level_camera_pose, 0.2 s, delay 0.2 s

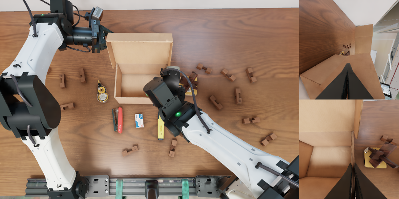R 58 609 203, 1 74 68, 100 0 -2, 6. L -111 530 349, 94 31 12, 32 -95 -2, 0. Camera 705, -1 97 25, 100 1 0
R515652301501574568600500498006 L472633337594531512532405498000

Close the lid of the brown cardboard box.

R515652301502574568600500496000 L472629333595530513530405496000
